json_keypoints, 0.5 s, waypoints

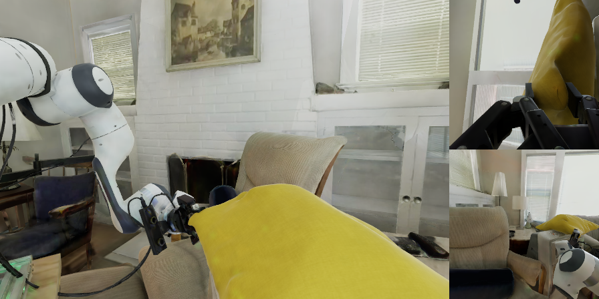R 450 59 278, 6 -93 37, 18 -35 -92, 40. Camera 204 -437 532, 52 84 -14, 85 -53 -1
{"arm": {"points": [442.3, 170.4, 233.6, 444.5, 69.7, 305.5, 455.1, 48.4, 250.2]}}

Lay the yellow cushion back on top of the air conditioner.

{"arm": {"points": [443.7, 168.4, 224.1, 446.7, 61.3, 279.1, 450.5, 53.9, 260.8]}}
